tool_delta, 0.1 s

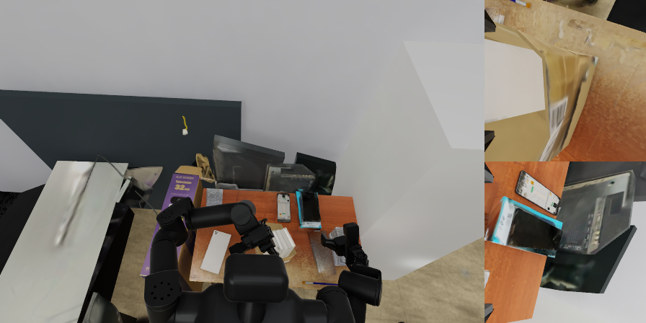R 388 1113 427, -13 56 82, 98 -6 20, 107. L 129 1149 383, 36 92 16, -39 0 92, 94. Camera 1310, 1 82 57, 100 -1 0

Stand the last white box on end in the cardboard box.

L500500500500500500504
